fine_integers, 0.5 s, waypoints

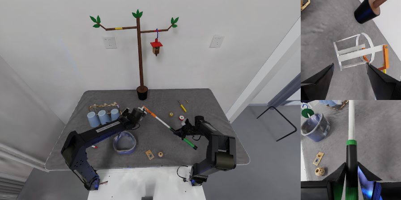R 276 -224 98, 25 76 -59, 74 -55 -38, 20. L 379 39 160, 71 -17 -68, 42 -68 60, 63. Camera -125 -22 880, 68 -3 -73, -4 -100 1
27593,-22421,9849,-21563,-8506,-7507,2004,37897,3887,16047,23648,9072,9089,6256

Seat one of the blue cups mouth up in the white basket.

29648,-24078,10191,-22320,-10731,-9753,0,38761,10948,18081,26258,8835,10440,7332
